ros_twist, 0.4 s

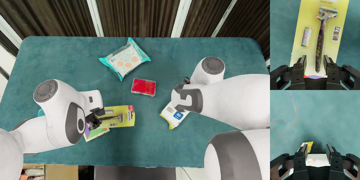R 582 -259 37, 17 -11 -98, -57 -83 -1, 36. L 396 176 116, 7 -19 -98, -94 -35 0, 32. Camera 203 -8 849, 41 4 -91, 8 -100 -1

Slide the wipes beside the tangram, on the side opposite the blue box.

right_twist: {linear: {x: -0.131, y: 0.045, z: 0.001}, angular: {x: 0.01, y: 0.00, z: -0.54}}
right_gripper: {position: 0.036}
left_twist: {linear: {x: 0.000, y: 0.001, z: 0.000}, angular: {x: 0.00, y: 0.00, z: 0.00}}
left_gripper: {position: 0.000}
